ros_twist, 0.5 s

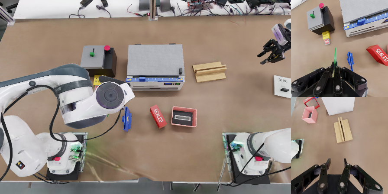R 466 -620 185, -14 34 -93, 99 -5 -16, 49. L 177 218 257, 20 25 -95, -17 -94 -29, 4. Camera -14 35 938, 32 2 -95, 0 -100 -2

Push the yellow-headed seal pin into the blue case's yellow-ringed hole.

right_twist: {linear: {x: 0.017, y: -0.106, z: -0.013}, angular: {x: 0.24, y: -0.09, z: -0.39}}
right_gripper: {position: 0.050}
left_twist: {linear: {x: -0.006, y: -0.024, z: 0.004}, angular: {x: -0.22, y: 0.34, z: 0.20}}
left_gripper: {position: 0.000}
